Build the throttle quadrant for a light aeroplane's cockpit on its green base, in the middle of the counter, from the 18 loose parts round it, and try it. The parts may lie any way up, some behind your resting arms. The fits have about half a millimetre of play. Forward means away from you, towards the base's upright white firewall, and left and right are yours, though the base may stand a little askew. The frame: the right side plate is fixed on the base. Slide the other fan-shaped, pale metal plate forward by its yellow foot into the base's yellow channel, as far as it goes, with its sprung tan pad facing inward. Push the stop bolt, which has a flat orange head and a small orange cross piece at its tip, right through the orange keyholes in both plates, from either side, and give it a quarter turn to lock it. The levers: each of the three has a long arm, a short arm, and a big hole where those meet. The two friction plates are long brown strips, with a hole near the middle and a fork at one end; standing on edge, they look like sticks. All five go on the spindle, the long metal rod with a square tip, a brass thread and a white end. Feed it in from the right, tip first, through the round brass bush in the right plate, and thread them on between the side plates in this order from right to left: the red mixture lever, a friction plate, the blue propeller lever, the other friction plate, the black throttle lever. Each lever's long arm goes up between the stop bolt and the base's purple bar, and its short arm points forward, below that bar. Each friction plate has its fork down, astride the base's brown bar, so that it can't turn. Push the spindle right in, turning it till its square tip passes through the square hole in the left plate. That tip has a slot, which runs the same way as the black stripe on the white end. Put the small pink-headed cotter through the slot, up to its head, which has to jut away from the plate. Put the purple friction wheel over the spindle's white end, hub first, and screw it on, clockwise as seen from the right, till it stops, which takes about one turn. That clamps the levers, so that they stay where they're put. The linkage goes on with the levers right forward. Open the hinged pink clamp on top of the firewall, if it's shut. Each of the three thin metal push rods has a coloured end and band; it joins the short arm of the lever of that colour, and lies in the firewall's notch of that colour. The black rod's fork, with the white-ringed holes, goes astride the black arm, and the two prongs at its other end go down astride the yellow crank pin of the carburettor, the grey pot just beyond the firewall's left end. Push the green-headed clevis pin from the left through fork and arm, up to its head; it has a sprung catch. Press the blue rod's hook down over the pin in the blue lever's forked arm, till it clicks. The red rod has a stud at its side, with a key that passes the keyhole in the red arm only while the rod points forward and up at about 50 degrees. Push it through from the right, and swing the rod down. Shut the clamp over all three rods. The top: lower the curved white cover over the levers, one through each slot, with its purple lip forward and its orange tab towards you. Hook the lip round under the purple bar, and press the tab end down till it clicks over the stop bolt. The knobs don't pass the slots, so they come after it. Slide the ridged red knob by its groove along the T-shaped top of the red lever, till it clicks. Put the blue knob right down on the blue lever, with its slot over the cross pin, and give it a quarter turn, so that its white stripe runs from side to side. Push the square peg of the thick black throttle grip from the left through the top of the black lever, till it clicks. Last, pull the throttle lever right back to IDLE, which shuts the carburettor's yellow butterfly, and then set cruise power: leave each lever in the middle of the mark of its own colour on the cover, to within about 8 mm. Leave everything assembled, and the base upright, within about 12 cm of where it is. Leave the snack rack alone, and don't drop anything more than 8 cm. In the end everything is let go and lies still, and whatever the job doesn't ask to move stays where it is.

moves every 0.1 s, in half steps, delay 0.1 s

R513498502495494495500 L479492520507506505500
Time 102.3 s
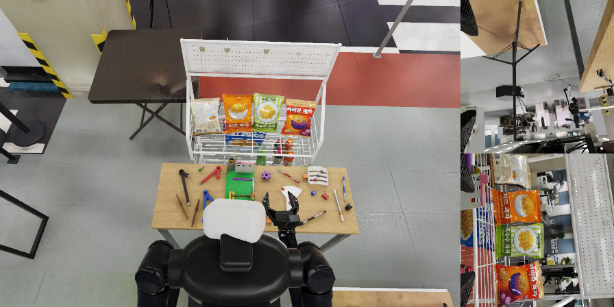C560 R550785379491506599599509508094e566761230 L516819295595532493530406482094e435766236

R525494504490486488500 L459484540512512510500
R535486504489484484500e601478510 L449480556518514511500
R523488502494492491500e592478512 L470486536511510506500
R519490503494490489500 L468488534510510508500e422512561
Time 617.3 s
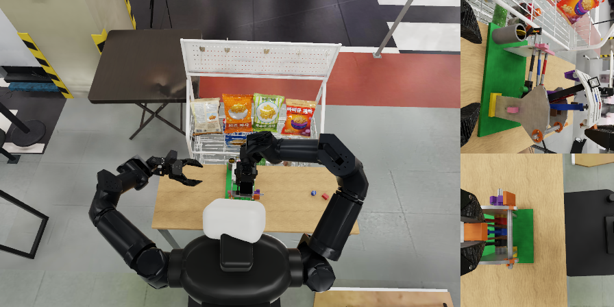C560 R513779376500600498400500505022e580673347 L467802402588547504505500400080e391720335

R499512494
R499512492
R499512492
R499512492
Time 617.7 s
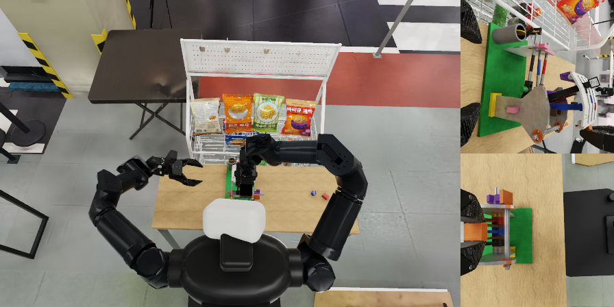C560 R513781375500600498400500505022e580674347 L467802402588547504505500400080e391720335

R499512494
R499514494
R499512494
R499512492
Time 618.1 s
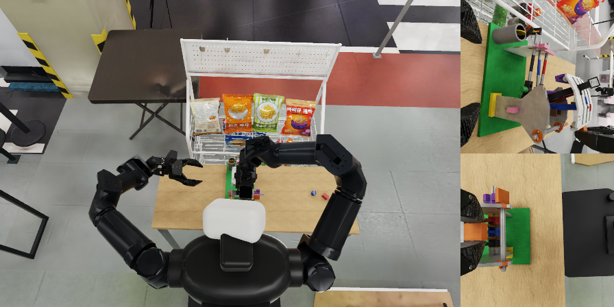C560 R513784374500600498400500505022e580674348 L467802402588547504505500400080e391720335

R499512492
R499512492
R499512494
R499514494
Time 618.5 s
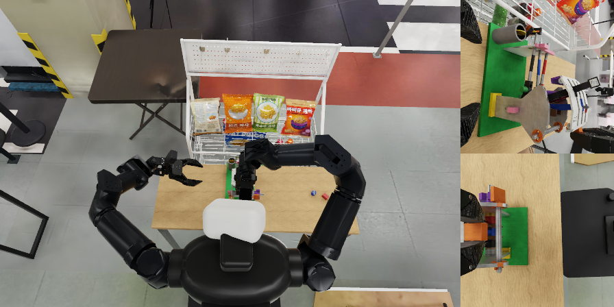C560 R513786373500600498400500505022e579675348 L467802402588547504505500400080e391720335

R499512494
R499512492
R499512492
R499512492
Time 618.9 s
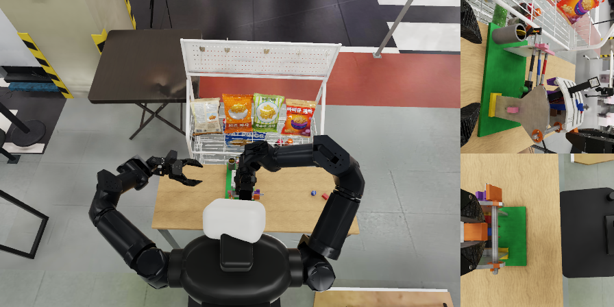C560 R513788372500600498400500505022e579676349 L467802402588547504505500400080e391720335

R499512494
R499514494
R499512494
R499512492
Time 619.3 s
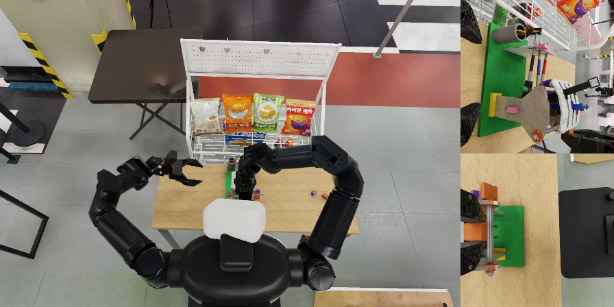C560 R513791372500600498400500505022e579677349 L467802402588547504505500400080e391720335

R499512492
R499512492
R499506496
hold
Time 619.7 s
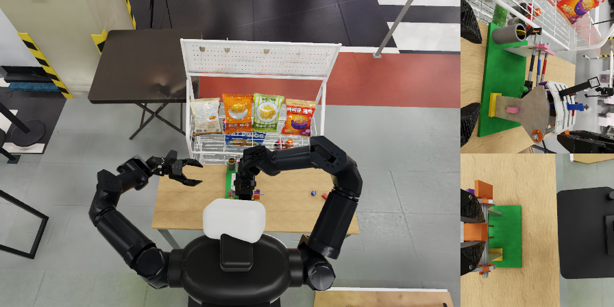C560 R513793371500600498400500505022e578678350 L467802402588547504505500400080e391720335

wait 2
R497500494
R498500488
R497498486
R497496486
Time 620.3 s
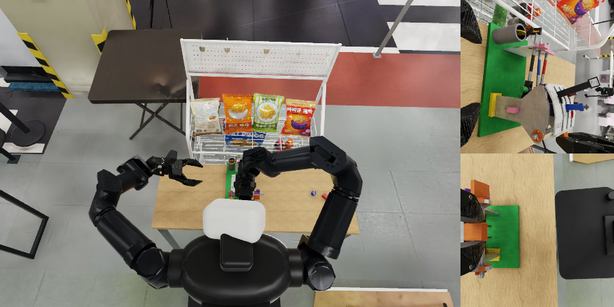C560 R513793369500600498400500504022e578678350 L467802402588547504505500400080e391720335

R499496492
R499498496
R498498498
hold
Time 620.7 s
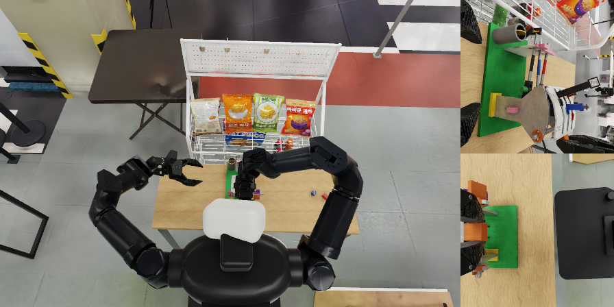C560 R513793368500600498400500505022e578677349 L467802402588547504505500400080e391720335

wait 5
R500506498510500500490
R501514496520500500490
R502518491522498500490
R503518493520498498490
R503518495518498497490
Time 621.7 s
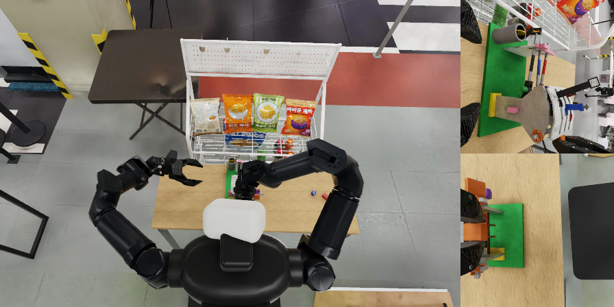C560 R513795368500599512400499505022e578676349 L467802402588547504505500400080e391720335

R501516496516498499490
R502514498512500500490
R502514500512500500490
R500514502514500499490e494522511
